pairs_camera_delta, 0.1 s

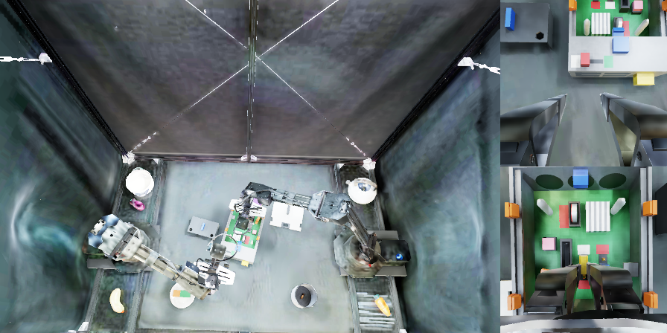R -18 236 1240, -10 69 72, -96 -25 11, 6. L -119 370 1094, 11 -7 99, 97 24 -10, 34. Camera 1251, 2 -45 -89

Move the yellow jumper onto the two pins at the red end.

R: position x=-2 y=-11 z=-17 rotation rx=+0.4 ry=-1.2 rz=+0.6 grip=-6 | L: position x=+0 y=+0 z=+0 rotation rx=+0.0 ry=+0.1 rz=-0.1 grip=-1
